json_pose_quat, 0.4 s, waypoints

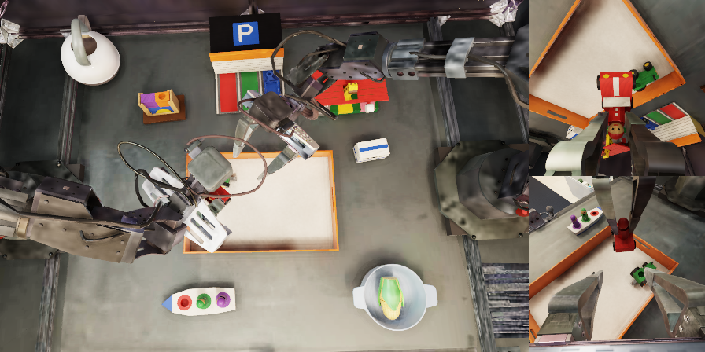R 49 12 136, -60 62 -50, 71 70 1, 55. L -10 80 131, 35 -34 -87, 71 71 1, 17. Camera -108 -17 725, 22 1 -98, -4 -100 -2
{"right": {"position": [0.049, 0.012, 0.136], "rotation": [0.457, -0.333, -0.801, -0.197], "gripper": 0.055}, "left": {"position": [-0.010, 0.080, 0.131], "rotation": [0.235, 0.372, 0.893, -0.094], "gripper": 0.017}}

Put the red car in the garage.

{"right": {"position": [0.034, 0.027, 0.137], "rotation": [0.460, -0.329, -0.799, -0.203], "gripper": 0.056}, "left": {"position": [-0.014, 0.082, 0.130], "rotation": [0.237, 0.374, 0.891, -0.094], "gripper": 0.003}}
